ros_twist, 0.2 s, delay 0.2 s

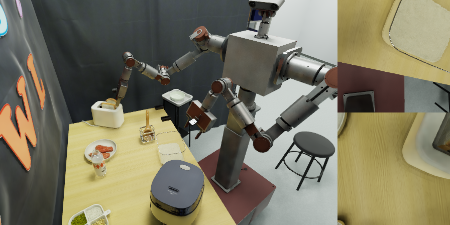R 587 -609 273, 36 -17 -92, -42 -91 0, 84. L 410 -33 294, 25 -24 -94, 0 -97 25, 84. Base. Camera 1029 585 1010, -49 -66 -56, -80 60 0

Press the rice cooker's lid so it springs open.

right_twist: {linear: {x: 0.000, y: 0.000, z: 0.000}, angular: {x: 0.00, y: 0.00, z: 0.00}}
right_gripper: {position: 0.084}
left_twist: {linear: {x: 0.000, y: 0.000, z: 0.000}, angular: {x: 0.00, y: 0.00, z: 0.00}}
left_gripper: {position: 0.084}
cmd_vel: {linear: {x: 0.048, y: 0.018}, angular: {z: 0.04}}
